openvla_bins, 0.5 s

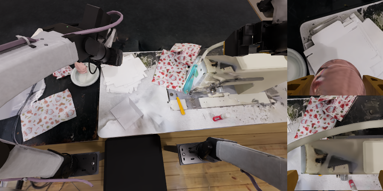R 286 -132 336, -8 -9 99, 100 -5 8, 94. L -141 -163 513, 5 -16 99, 99 17 -2, 55. Camera 568, 4 -38 -92

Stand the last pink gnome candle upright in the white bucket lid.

128 128 128 128 128 128 255 81 141 140 129 113 93 119
